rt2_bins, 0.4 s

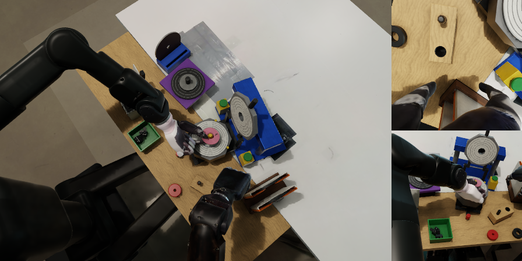R 500 -178 127, 0 0 -100, 82 57 0, 52, tips -19 74 183, -19 140 191, -27 87 128, -44 92 126, -64 97 121. L 525 -27 112, 81 -55 -18, -38 -28 -88, 8, tips -2 109 161, -4 145 167, 13 111 115, 30 104 112, 46 110 111. Camera 399 -187 917, 13 24 -96, 85 -52 -1

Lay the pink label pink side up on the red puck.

0 128 128 128 128 128 128 111 128 128 128 128 128 128 128 128 128 128 128 128 128 128 128 113 132 128 127 128 127 216 128 128 128 128 128 128 128 128 128 128 128 128 128 128 128
